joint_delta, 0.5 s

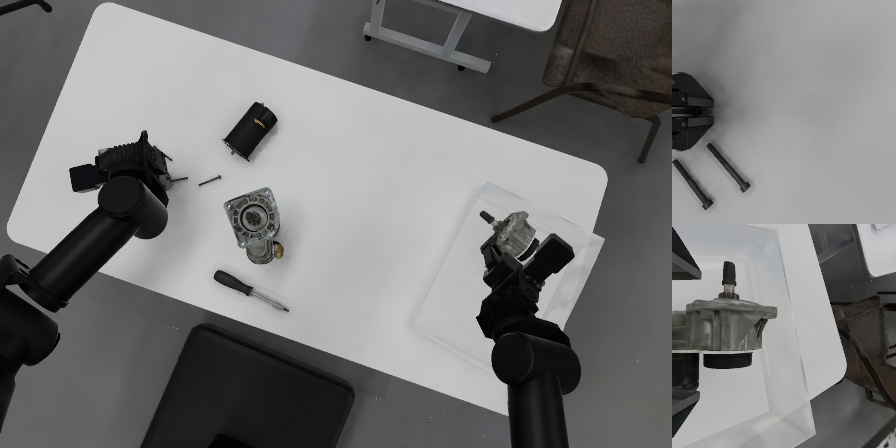R joints -62 -53 82 -71 -113 24 -36, 593 -399 111, 54 -15 -83, -31 -95 -3, 88. L joints -34 26 -40 -65 142 -52 75, 489 327 14, 0 0 -100, 84 55 0, 9. Camera 430 -98 1156, 9 4 -99, 36 -93 0

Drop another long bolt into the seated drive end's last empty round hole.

R500500500500500500500501 L517539488395475468544491
